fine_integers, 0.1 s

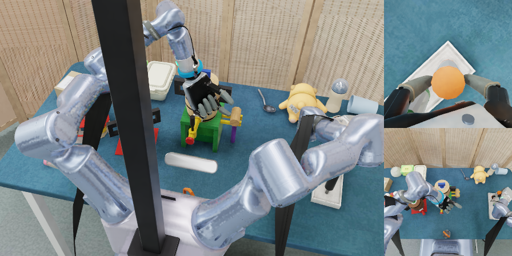R 504 -442 119, 20 18 -96, 68 -74 0, 38, tips 3 70 132, 5 130 139, -7 87 84, -25 86 81, -44 91 80. L 343 -85 317, -33 -93 -17, 25 9 -96, 49, tips -1 59 137, 1 129 145, 11 83 87, 29 84 82, 48 90 80. Camera -438 -171 1050, 67 17 -72, 24 -97 0
50371,-44221,11915,-28163,-10974,-3831,3785,299,6970,13210,510,12970,13949,-689,8682,8372,-2512,8626,8077,-4430,9097,8012,34338,-8542,31729,-6280,-22569,19624,4931,-53,5861,13735,58,12941,14548,1110,8263,8690,2896,8357,8231,4776,8955,8003

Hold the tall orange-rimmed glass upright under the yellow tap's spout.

50269,-44152,13487,-28142,-10964,-3790,2391,299,6970,13210,510,12970,13949,-689,8683,8372,-2512,8626,8077,-4430,9097,8012,34336,-8544,31733,-6276,-22550,19656,5635,-51,5945,13726,64,12852,14535,1110,8263,8690,2896,8357,8231,4776,8955,8003
